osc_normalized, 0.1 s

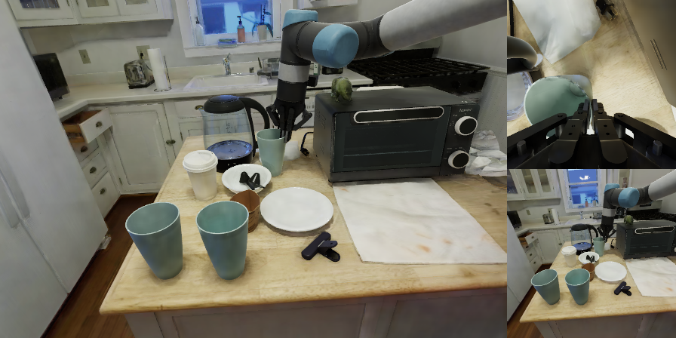R 799 -33 130, 12 5 -99, -91 -40 -13, 3. Camera 302 466 409, 70 -53 -48, -63 -77 -6

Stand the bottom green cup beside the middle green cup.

[0.000, 0.000, 0.046, 0.000, 0.000, 0.000, 1.00]
